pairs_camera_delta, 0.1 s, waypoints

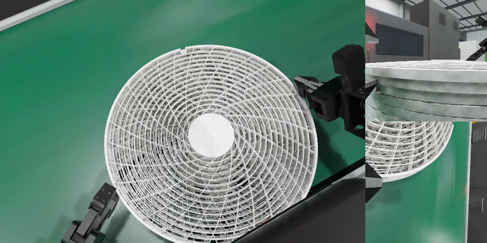R 266 -85 772, -41 -40 82, 84 -51 17, 0. L -145 145 689, 46 -84 31, 0 34 94, 50. Camera 836, 0 -34 -94

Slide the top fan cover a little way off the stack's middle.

R: position x=-25 y=+15 z=-6 rotation rx=-0.3 ry=-0.4 rz=-0.7 | L: position x=+1 y=+0 z=+0 rotation rx=+0.2 ry=-0.1 rz=-0.4 grip=-1
